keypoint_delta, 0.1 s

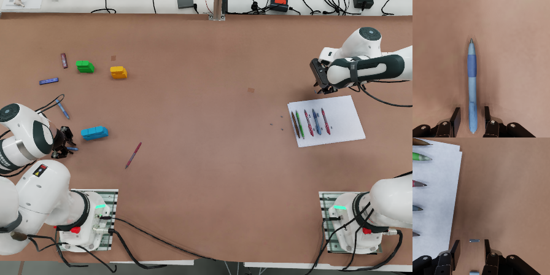R 520 998 574, -4 100 0, -28 -1 96, 38. L -578 1024 293, 2 100 -3, 12 2 99, 36. Camera 1038, 0 95 32, 100 0 0

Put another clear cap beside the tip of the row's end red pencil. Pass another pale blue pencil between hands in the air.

R504512504513499496509501505 L498499499499499506498500497
